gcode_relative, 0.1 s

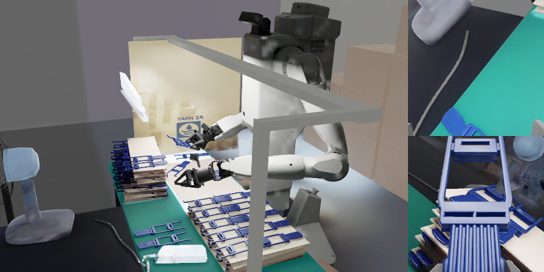R 378 -204 208, 85 52 1, 46 -76 46, 38. L 534 162 182, 84 -39 -38, -55 -63 -55, 73. Camera 950 1645 960, -31 -89 -34, -94 33 0

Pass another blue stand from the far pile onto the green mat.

T1 G91 G1 X6.1 Y10.4 Z2.1 A-2.9 B-1.5 C1.8 S12.0
T2 G91 G1 X-5.6 Y-3.4 Z6.0 A1.5 B-1.8 C-3.0 S76.6
